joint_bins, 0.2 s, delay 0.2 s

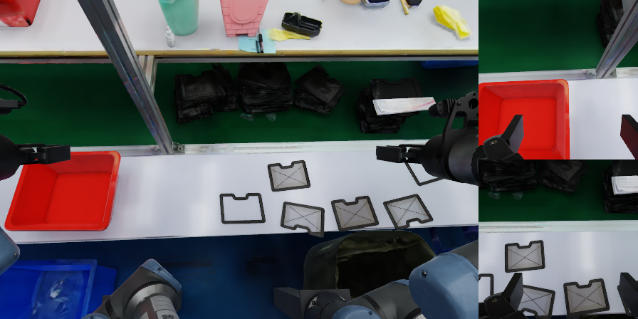R joints -72 -54 -111 -76 81 14, 377 -364 436, 49 0 -87, 1 -100 1, 88. L joints -45 -53 -110 -84 70 41, 374 368 445, 51 2 -86, 0 -100 -3, 88. Camera 146 5 941, 38 -5 -92, -2 -100 4

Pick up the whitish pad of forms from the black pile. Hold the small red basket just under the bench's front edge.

122 119 128 141 135 134 255 128 128 128 128 128 128 255
